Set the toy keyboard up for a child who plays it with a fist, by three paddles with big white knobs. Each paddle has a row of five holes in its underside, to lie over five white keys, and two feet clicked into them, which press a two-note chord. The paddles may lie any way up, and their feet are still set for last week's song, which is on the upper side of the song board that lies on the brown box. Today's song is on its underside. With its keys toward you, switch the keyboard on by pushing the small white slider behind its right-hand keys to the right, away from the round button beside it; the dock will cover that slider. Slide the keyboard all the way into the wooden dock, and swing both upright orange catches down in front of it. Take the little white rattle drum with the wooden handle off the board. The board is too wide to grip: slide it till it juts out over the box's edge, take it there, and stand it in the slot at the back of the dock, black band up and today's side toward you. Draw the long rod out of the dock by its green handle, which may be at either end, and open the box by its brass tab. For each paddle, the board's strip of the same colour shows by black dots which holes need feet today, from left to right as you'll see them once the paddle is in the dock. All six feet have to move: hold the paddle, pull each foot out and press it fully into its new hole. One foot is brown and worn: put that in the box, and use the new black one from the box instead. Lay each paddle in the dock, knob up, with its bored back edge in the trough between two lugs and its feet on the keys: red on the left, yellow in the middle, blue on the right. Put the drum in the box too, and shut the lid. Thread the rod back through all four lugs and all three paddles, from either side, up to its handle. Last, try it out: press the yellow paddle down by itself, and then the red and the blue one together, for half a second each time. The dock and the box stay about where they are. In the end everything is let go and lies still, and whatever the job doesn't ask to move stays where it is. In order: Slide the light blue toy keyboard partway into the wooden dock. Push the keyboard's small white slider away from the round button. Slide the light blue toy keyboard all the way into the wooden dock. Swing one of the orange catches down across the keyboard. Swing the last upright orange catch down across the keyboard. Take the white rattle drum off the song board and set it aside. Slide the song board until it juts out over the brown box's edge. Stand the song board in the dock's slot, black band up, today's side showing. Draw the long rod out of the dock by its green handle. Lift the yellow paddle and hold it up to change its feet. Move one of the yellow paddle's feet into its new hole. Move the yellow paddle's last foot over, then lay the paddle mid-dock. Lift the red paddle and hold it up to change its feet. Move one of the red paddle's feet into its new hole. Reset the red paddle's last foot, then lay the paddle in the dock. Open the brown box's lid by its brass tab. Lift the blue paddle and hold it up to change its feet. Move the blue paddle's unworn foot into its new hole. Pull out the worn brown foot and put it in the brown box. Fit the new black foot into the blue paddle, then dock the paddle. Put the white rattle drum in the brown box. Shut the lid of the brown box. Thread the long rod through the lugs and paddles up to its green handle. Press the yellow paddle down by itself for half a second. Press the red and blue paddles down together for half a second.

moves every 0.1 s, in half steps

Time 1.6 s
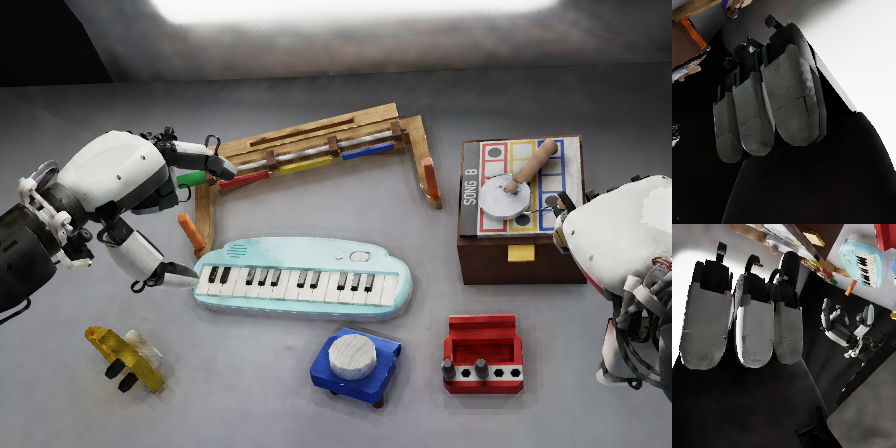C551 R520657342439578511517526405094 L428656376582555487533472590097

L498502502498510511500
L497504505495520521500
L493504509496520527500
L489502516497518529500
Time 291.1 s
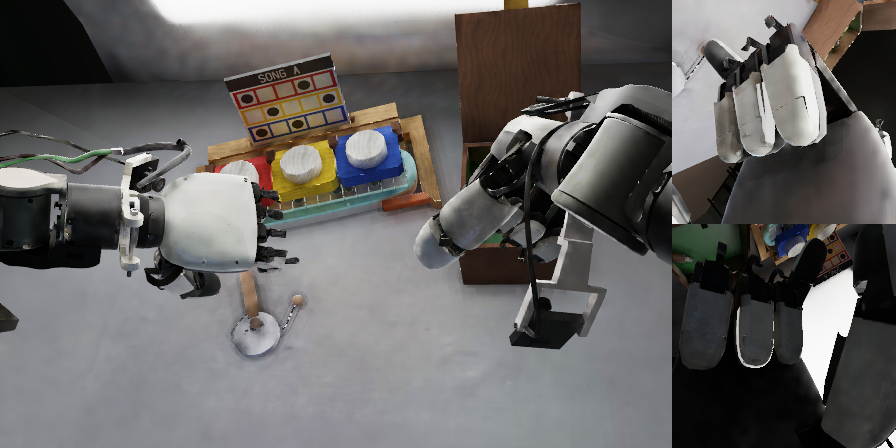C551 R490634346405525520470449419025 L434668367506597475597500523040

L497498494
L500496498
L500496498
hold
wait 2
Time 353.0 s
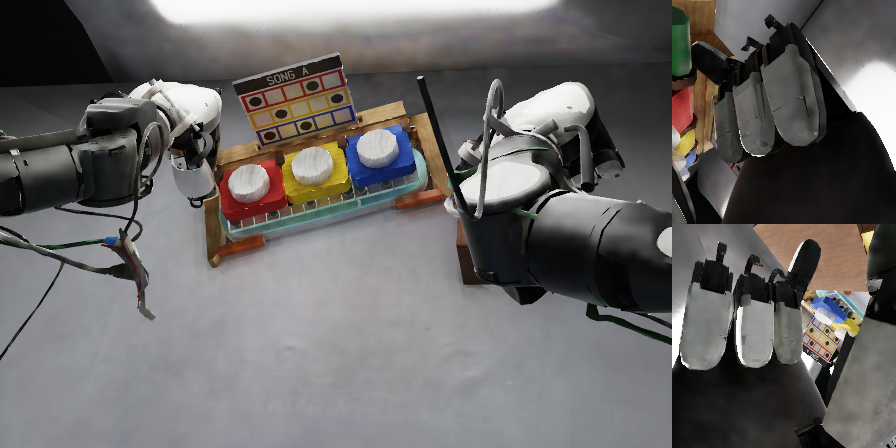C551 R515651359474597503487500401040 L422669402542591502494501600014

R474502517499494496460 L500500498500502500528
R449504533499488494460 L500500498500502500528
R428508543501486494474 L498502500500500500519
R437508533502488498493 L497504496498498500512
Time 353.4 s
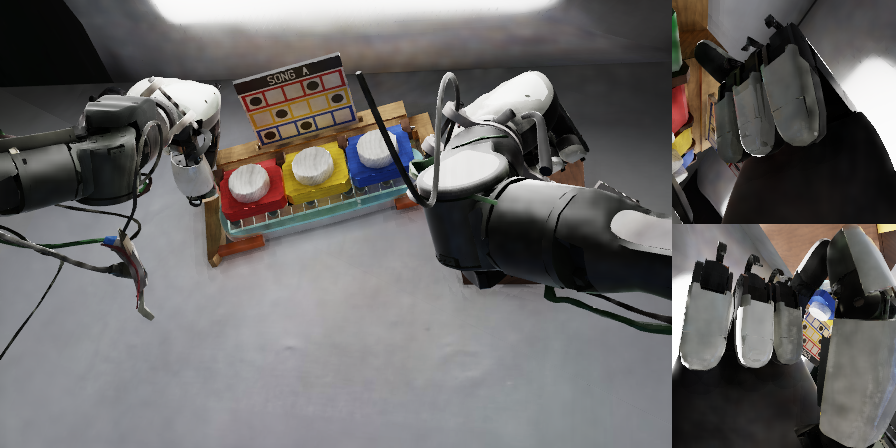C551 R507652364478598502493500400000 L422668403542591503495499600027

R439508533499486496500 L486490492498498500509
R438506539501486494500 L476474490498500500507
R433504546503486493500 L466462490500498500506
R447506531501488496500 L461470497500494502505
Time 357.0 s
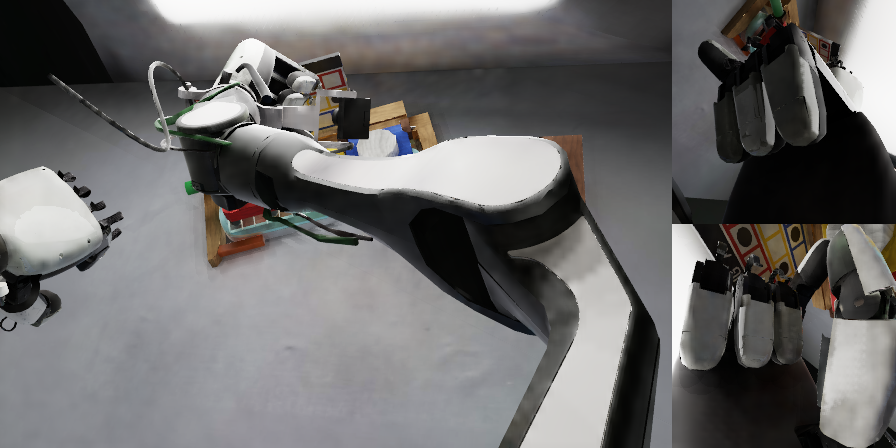C551 R455656398500600500536500407000 L397649358511599495556498583031

L488492510504496501500
L495496505
L496498503
hold
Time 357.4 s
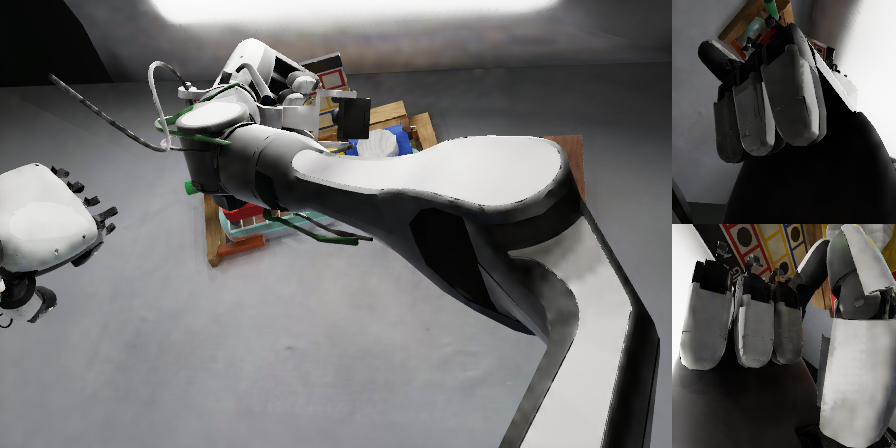C551 R455656398500600500536500407000 L396648358512599496555497584031

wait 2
R500512502
R501522504
R503526504
R500526498
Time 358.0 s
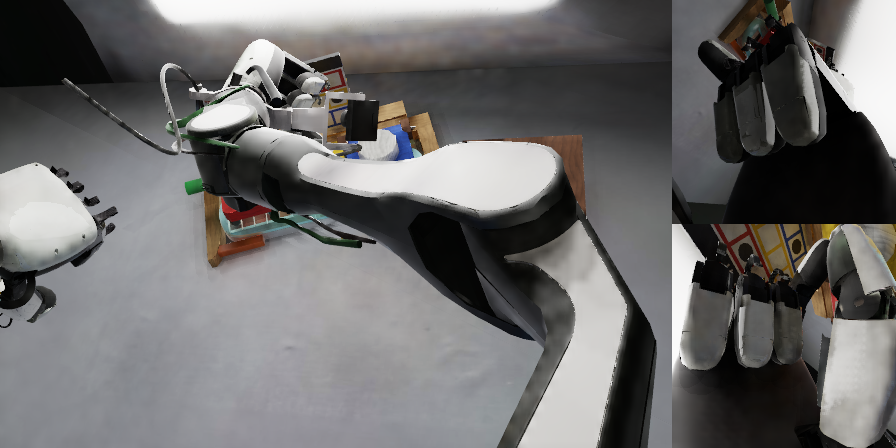C551 R457659399500600500534500406000 L396648358511599496555497584031

R495522497
R496518499
R498514498
R500516498
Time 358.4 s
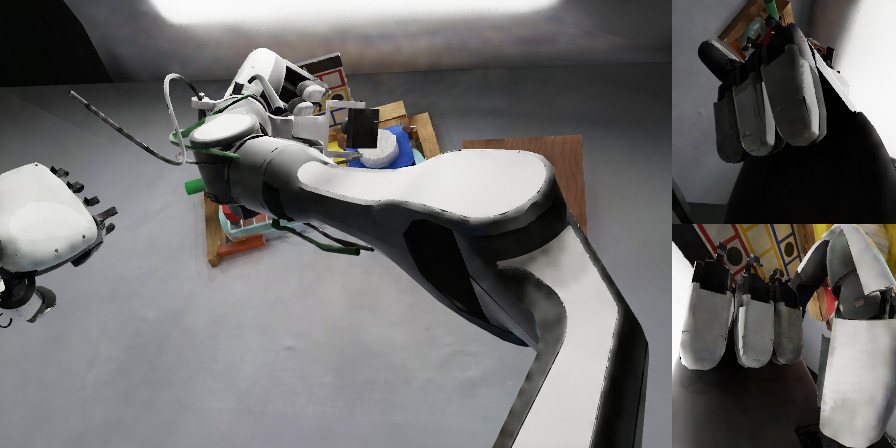C551 R457661400500600501535501406000 L396648359511599496555497584031

R497518496
R499520494
R499518494
R499516494
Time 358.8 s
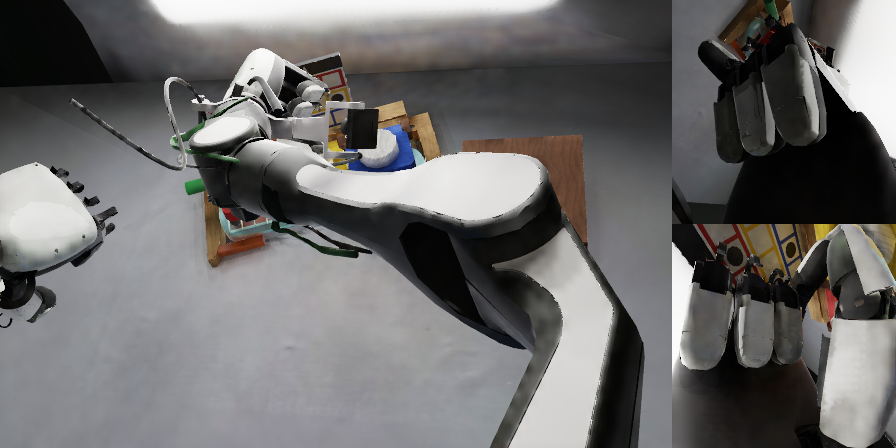C551 R456661400501600502535502406000 L396648359511599496555497584031

R499514492
R501514492
R501514492
R501514492
R501514492
R501512492
R501512494
R501510494
R501510494
R501510494
R501510496
R501510496
R501510494
R501510494
R499510494
R501510494
R505482495 L519504519499490494466
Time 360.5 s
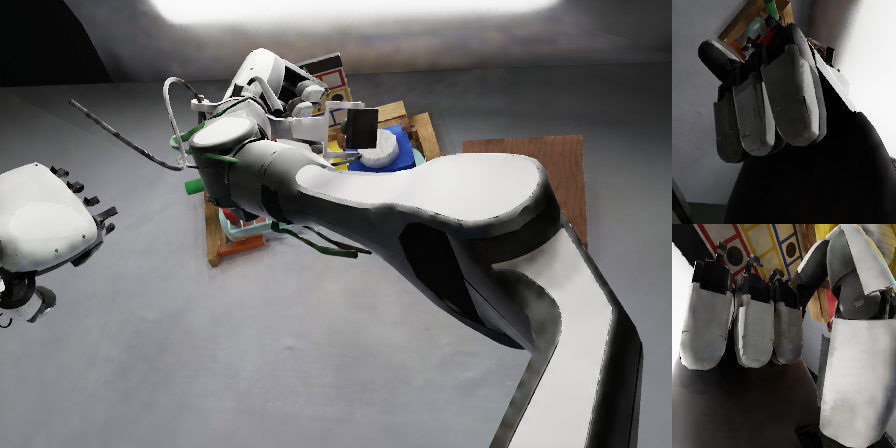C551 R456661400501600502536501407000 L396648359510599496554497584027

R512454498 L541508540498480488466
R527456502494502513500 L567512549496474476481
R547462514494504523500 L579516547496476474500
R555468523497504521500 L565514538497484482500
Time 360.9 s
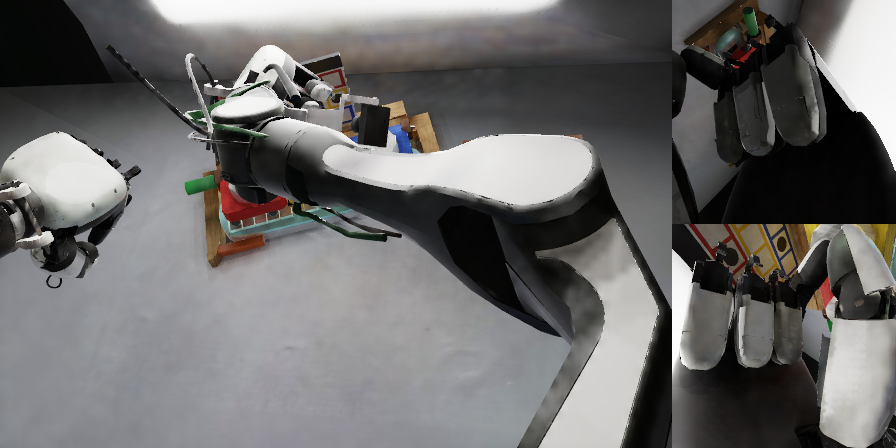C551 R459659397490599494537498407000 L404650368521598498538494592000

R567472527497504521500 L565512538497482482500
R567474525496502525500 L568512543497478480500
R554474521497502521500 L557510539497482484500
R536474518502504510500 L561512538498484486500
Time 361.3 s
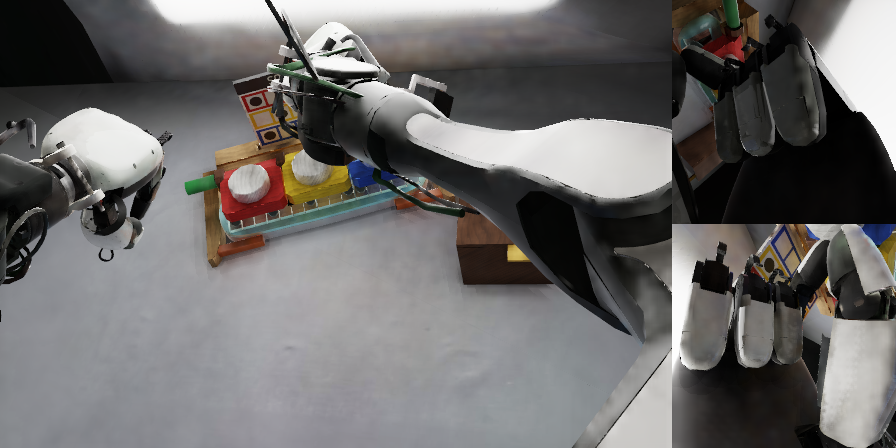C551 R470659400477597489535498406000 L413651376531595500524492597000

R515476516 L564512544497478482500
R500478512 L558510541498482486500
R494478511 L561510538498484486500
R496480511 L561512538497482484500
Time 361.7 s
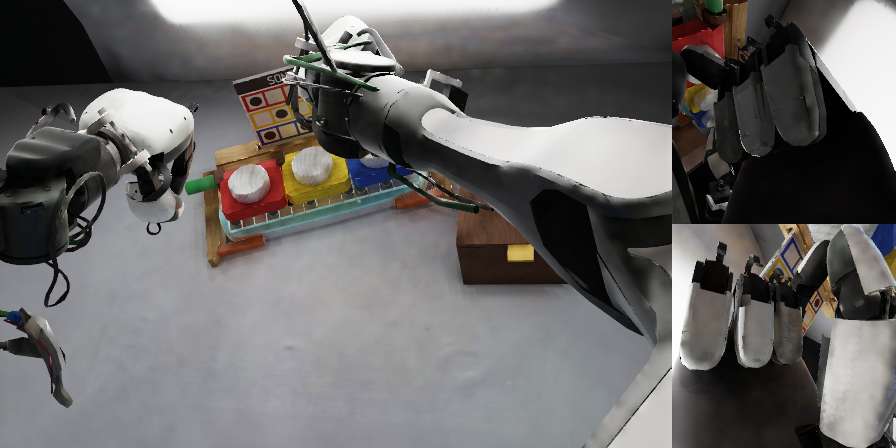C551 R472658400476596489534498406000 L422653384540592504509492599000

R496480511 L557510537498482486500
R497484509 L538506522499490492500
R499492504 L533504517499492494500
L529506517499492492500
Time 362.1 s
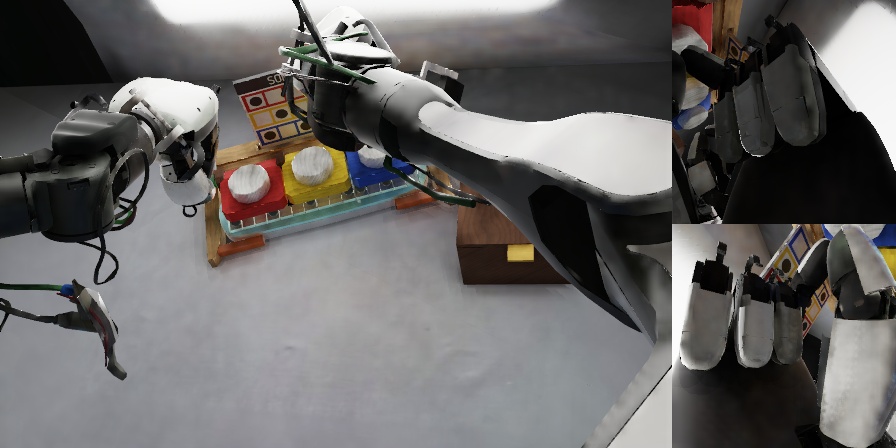C551 R472656401475596491534500406000 L428654388545589506501493600000

L526504522499490492500
L525504516499492494500
L522502512499494496500
L520502511499496496500
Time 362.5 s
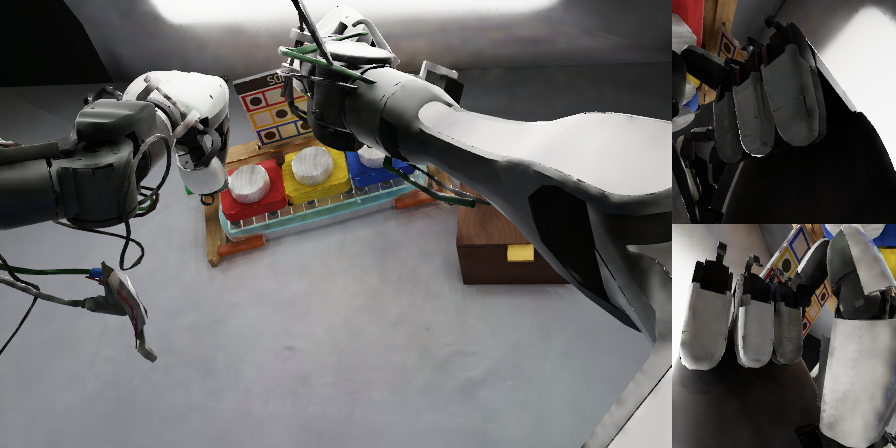C551 R472656401476597491534500406000 L432655391548587508494494600000

L518502511499496496500
L516502511499496496500
L516502509499494496500
L511500506
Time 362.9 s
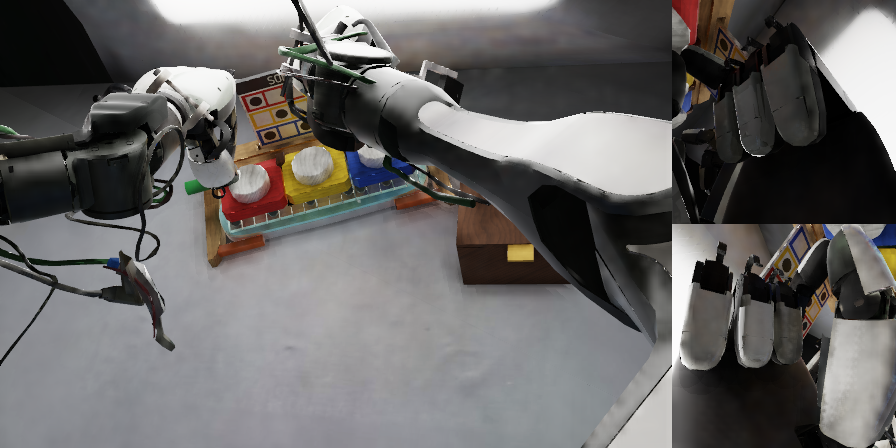C551 R472656401476597491534500406000 L434656393549586509490495599000

L509500503
L506498501
hold
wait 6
R498512500 L500512500
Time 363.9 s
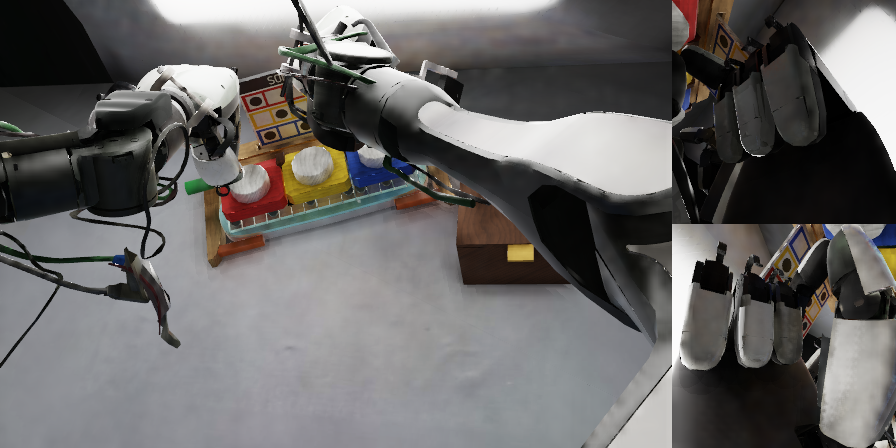C551 R471656401476597491534500406000 L435655393550586510490495599000

R496522499 L500520500
R495528497 L500526498
R500528498500498498500 L500522500
R504522499 L502518500
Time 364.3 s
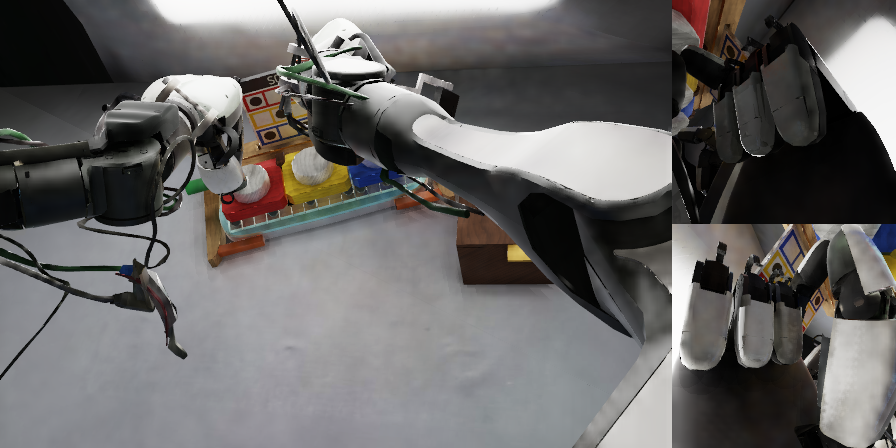C551 R470660401476597491535500406000 L435659394550586510489495599000

R504518499 L502516500
R504516499 L502512498
R504516499 L500514498
R504520499 L500516498
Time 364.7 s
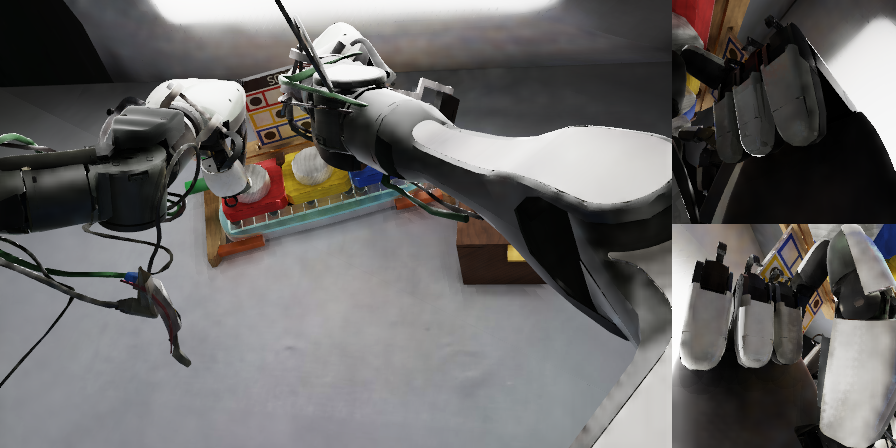C551 R470661402476597492535501406000 L435661394550586511489494599000

R504520497 L500516498
R505518495 L497512496
R507516493 L497512496
R505516493 L497512494
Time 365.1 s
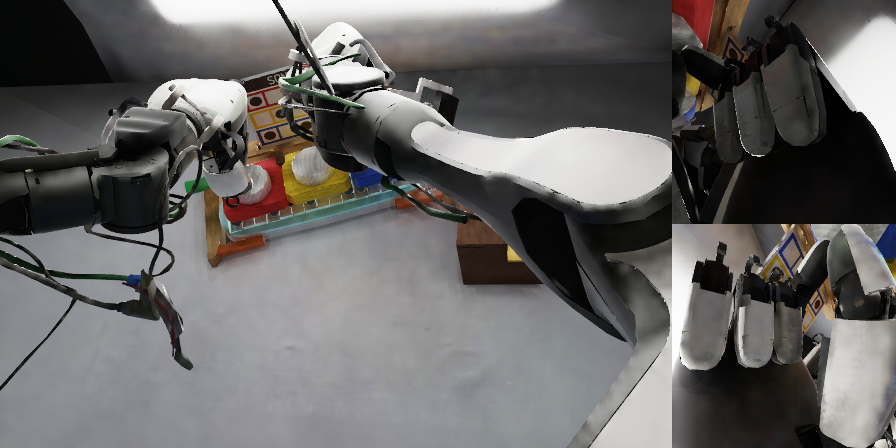C551 R470661402476597493536502407000 L435661394550586511489493599000

R505516493 L497512494
R507516493 L497512494
R505516495 L497510494
R505514495 L497510494
R505514495 L497510494
R505514493 L497510494
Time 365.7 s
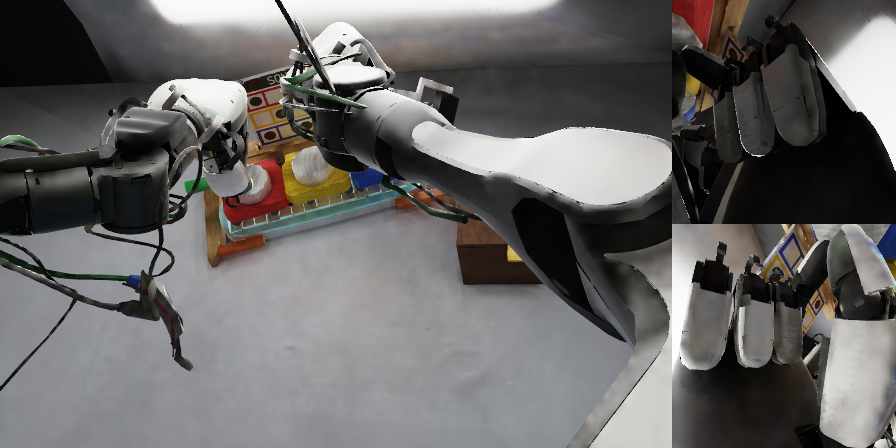C551 R470661402476597493536502407000 L435661394550586511489493599000

R503514493 L497512494
R505514493 L497510496
R505514493 L497510494
R505514493 L497510494
R505514493 L497510494
R505514493 L497510494
R507486493 L495484495
R511456494 L495456493
R524438484 L480436489
R537422481 L462426490
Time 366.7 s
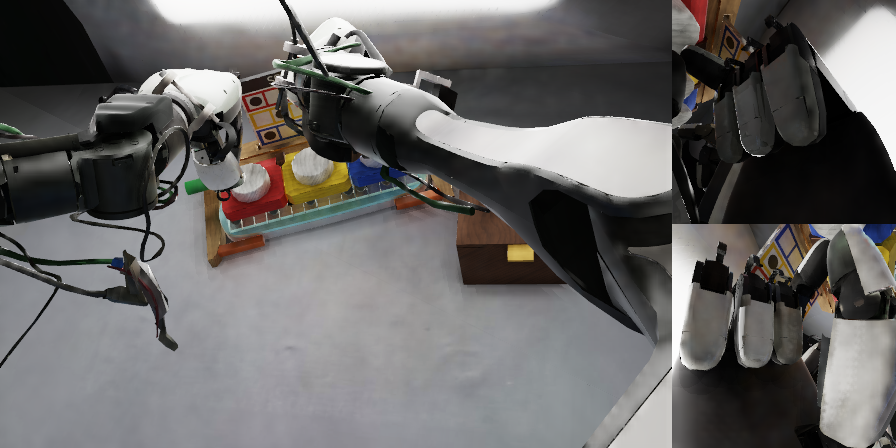C551 R471656399477597490537499407000 L434654392550586508491496600000

R556432474 L437438488
R564448469 L429450488502498498500
R558458470 L433460487
R538470483 L454472494
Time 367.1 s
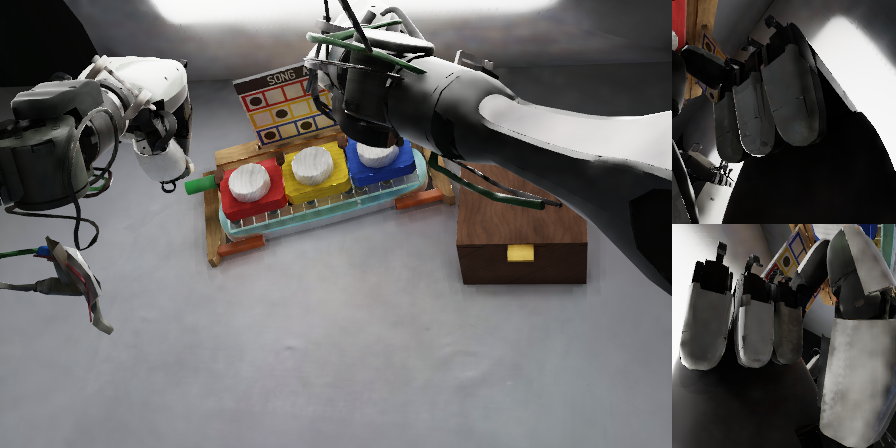C551 R480648393477597490536499407000 L423646389550586509490495599000

R529472489502502502540 L464478494502498500540
R526472487502502500540 L470480491502500500540
R522474486500502502539 L474480490502500498539
R521476490502500502526 L475482494502500500526
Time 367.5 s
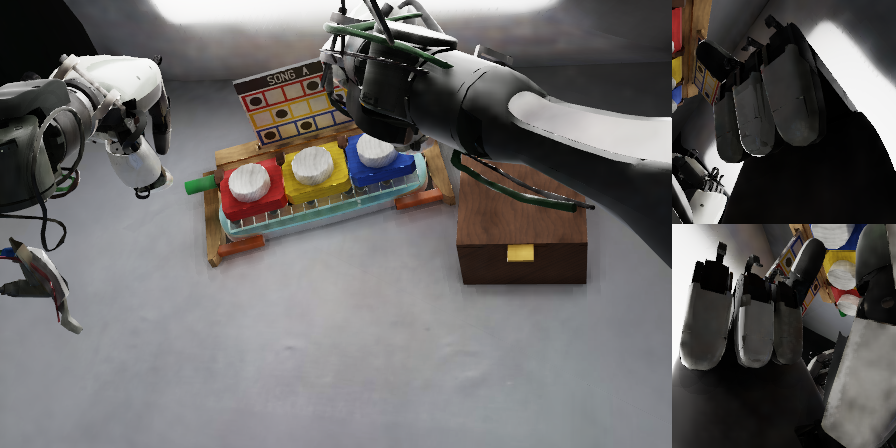C551 R483645390476597490536499407027 L419644388550586509491495599027

R521478494502502502517 L477484496502498500517
R517480495502502502511 L483486495502498500511
R513480496502500502508 L485488494500500500508
R513482496502500500506 L485488496500500500506
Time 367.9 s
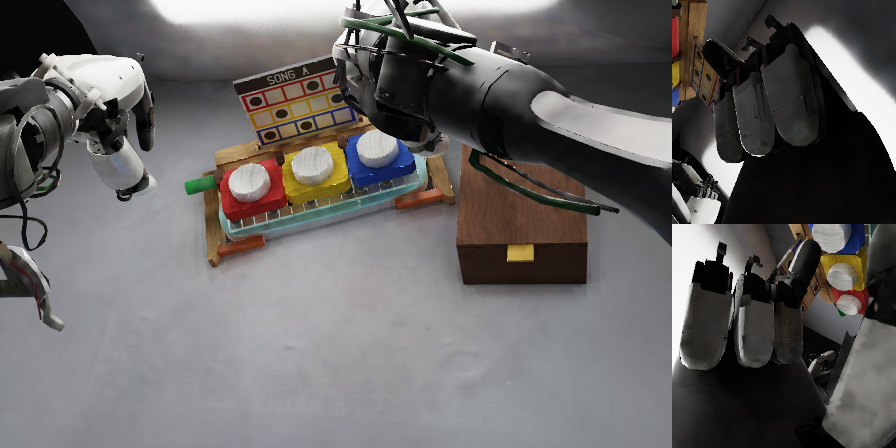C551 R487643388477597490536499407039 L415642387549586509490495599039

R513482496502500500506 L485486496502500498505
R510484498502500502505 L489488498502500498505
R506486499502502502505 L493492497500500500505
R504488501502502502505 L498496498
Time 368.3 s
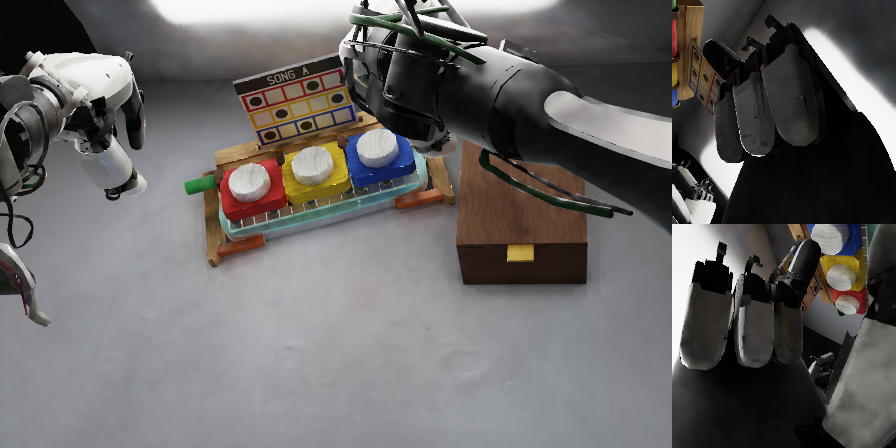C551 R488643387477597490536499407040 L413641387550586509490495599040

R501490504502500502505
R501490504502500502505
R503490504502500502505
R503492504
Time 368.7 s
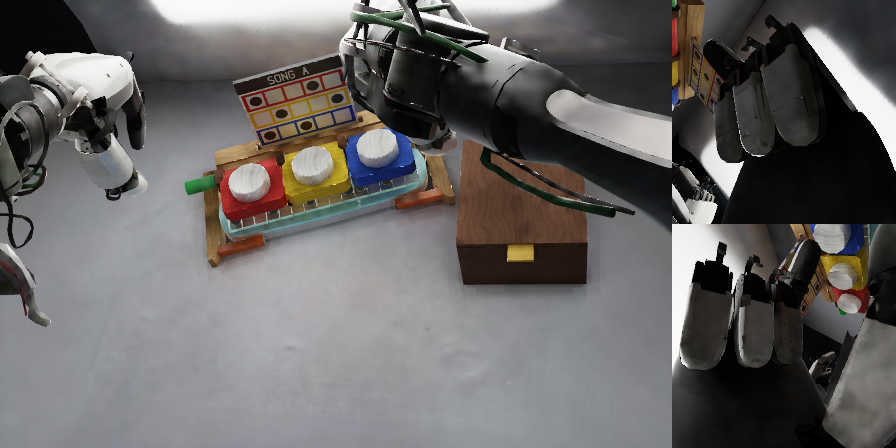C551 R489642388476597490535499406040 L414641386550586509490495599040

R500496502
hold
hold
hold
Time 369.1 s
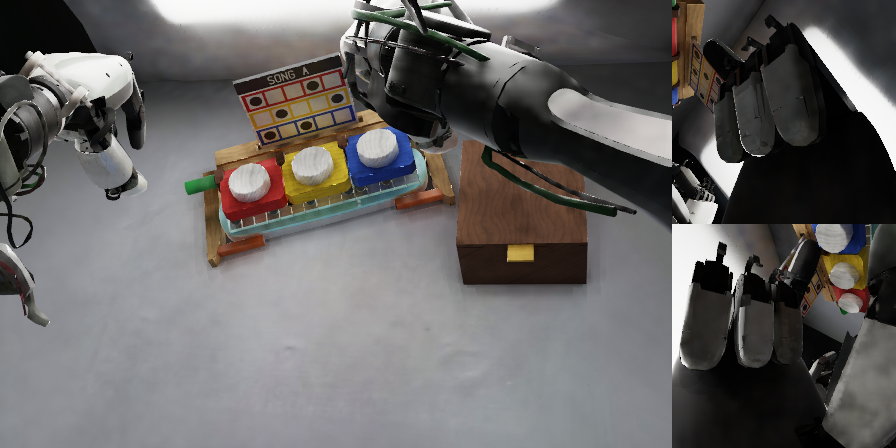C551 R489641388476597491535500406040 L414641386550586509490495599040

hold
hold
hold
hold
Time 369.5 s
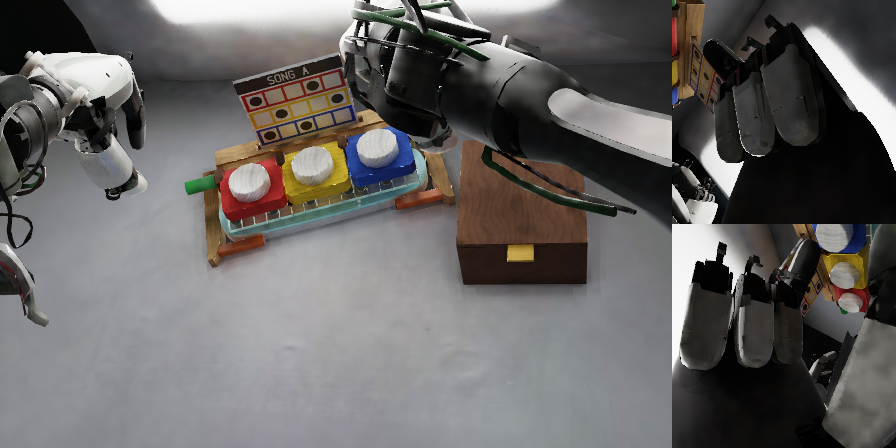C551 R489641388476597491535500407040 L414641386550586509490495599040

hold
hold
hold
hold
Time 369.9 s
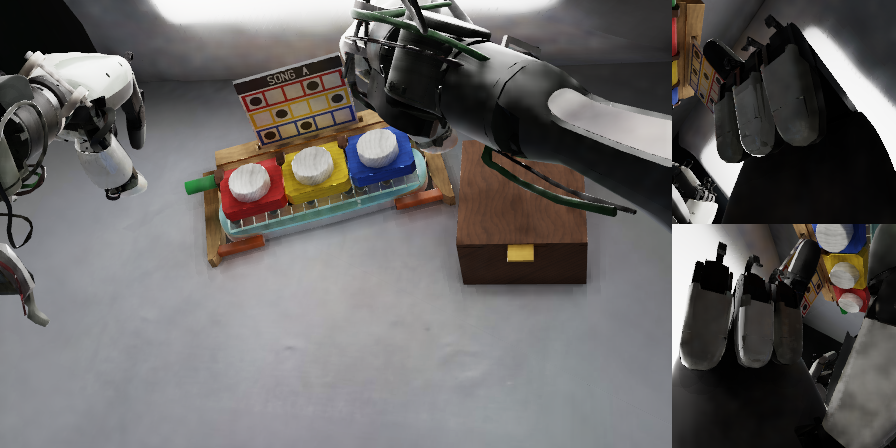C551 R489641388476597491535500407040 L414641386550586509490495599040

done
